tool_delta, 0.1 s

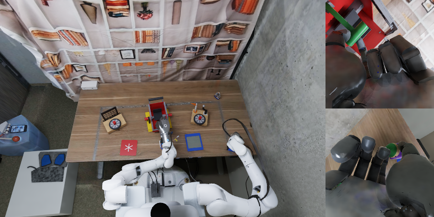R 562 1356 478, 69 68 -25, -7 -28 -96, 25, tips -47 -142 238, -48 -181 239, -11 -127 173, 11 -126 167, 23 -134 140. L -8 1305 654, -47 71 52, -27 -68 69, 14, tips -68 152 218, -68 176 219, -32 149 128, -13 151 125, 2 165 111. Camera 1419, 0 86 51, 100 0 0

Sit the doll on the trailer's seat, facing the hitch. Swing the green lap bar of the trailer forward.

R498501501500500499475i500500500m500500500 L498500498501500500495m500500500l500500500
